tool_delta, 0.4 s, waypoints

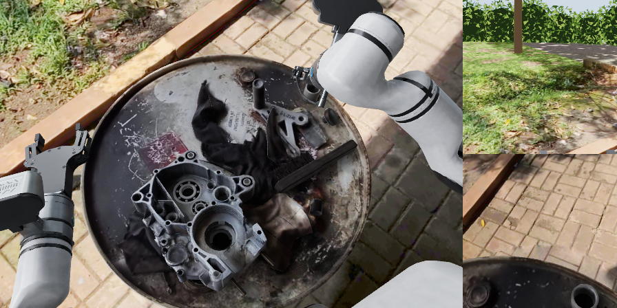R 164 538 450, 6 83 56, 96 10 -25, 50. L -288 485 287, -27 27 92, 96 -3 29, 62. Camera 644, 0 89 46, 100 0 0

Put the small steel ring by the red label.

R475493499473500520499
